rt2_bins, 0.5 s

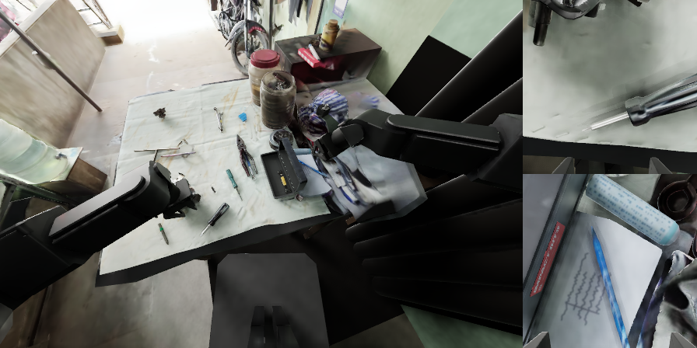R 557 -171 153, 35 25 -91, 57 -82 0, 56. L 374 244 102, -11 -17 -98, 51 -85 10, 35. Base. Camera 220 25 580, 50 0 -87, -1 -100 -1

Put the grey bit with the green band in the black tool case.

0 129 127 128 128 128 128 108 112 163 125 132 132 133 164 128 128 128
